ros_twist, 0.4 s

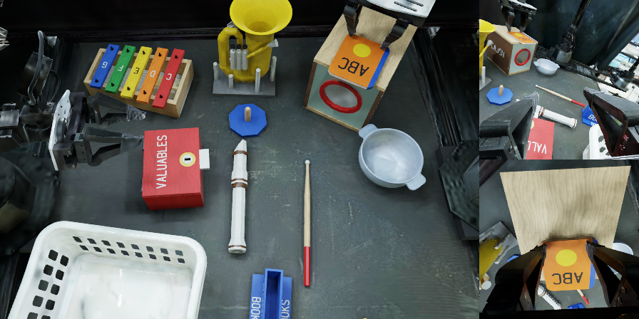R 249 -227 179, 6 -2 -100, -53 -85 -1, 52. L 33 169 236, 10 -99 -7, -91 -12 41, 60. Camera -296 21 770, 45 -1 -89, -2 -100 -1

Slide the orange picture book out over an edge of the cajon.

right_twist: {linear: {x: 0.002, y: 0.000, z: 0.000}, angular: {x: -0.01, y: 0.00, z: 0.00}}
right_gripper: {position: 0.052}
left_twist: {linear: {x: 0.000, y: 0.000, z: 0.000}, angular: {x: 0.00, y: 0.00, z: 0.00}}
left_gripper: {position: 0.060}
